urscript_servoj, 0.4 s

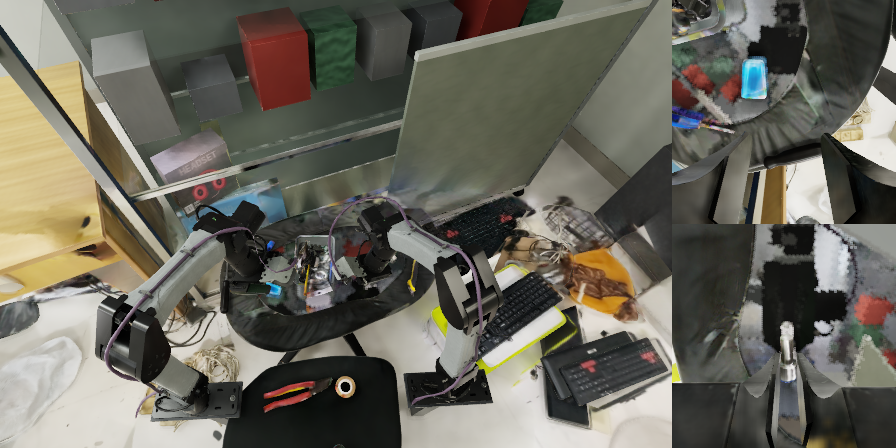R joints 26 106 73 -57 -22 -88, 284 -141 441, -16 34 -93, 92 40 -1, 13. L joints -26 91 78 -73 21 78, 241 159 538, -10 -35 -93, -96 27 0, 56. Camera -150 -11 1383, 56 -4 -83, -5 -100 1
servoj([0.4459, 1.8468, 1.2730, -0.9944, -0.3798, -1.5272]) # right
rq_move(217) # right
servoj([-0.4615, 1.5813, 1.3561, -1.2792, 0.3649, 1.3670]) # left
rq_move(90) # left

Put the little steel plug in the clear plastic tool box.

servoj([0.4930, 1.8950, 1.7110, -1.3472, -0.4189, -1.4570]) # right
rq_move(255) # right
rq_move(92) # left
